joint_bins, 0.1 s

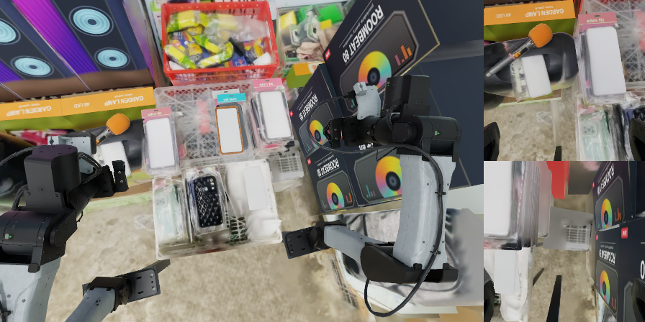R joints -13 78 97 -84 -6 -12, 273 -355 302, 43 1 -90, 1 -100 0, 98. L joints -17 70 79 -64 -6 -9, 294 242 278, 59 -6 -81, -10 -99 0, 98. Camera 97 23 879, 24 -17 -96, -23 -97 11

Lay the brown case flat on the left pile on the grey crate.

128 128 128 128 128 128 255 119 128 124 135 121 122 255
